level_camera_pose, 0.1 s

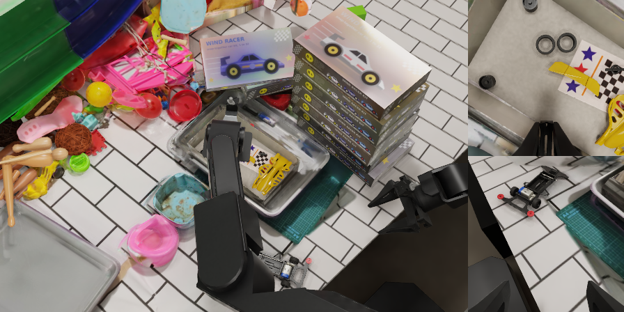R 301 1043 466, -80 57 -18, -21 0 98, 59. L -13 1074 641, 3 95 31, 99 1 -12, 11. Camera 1151, 0 86 51, 100 0 0
R575761367420557482479500598059 L497768410503595531599501488011

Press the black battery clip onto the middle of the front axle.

R575761367420557483479500598060 L500764403506594534598501482000
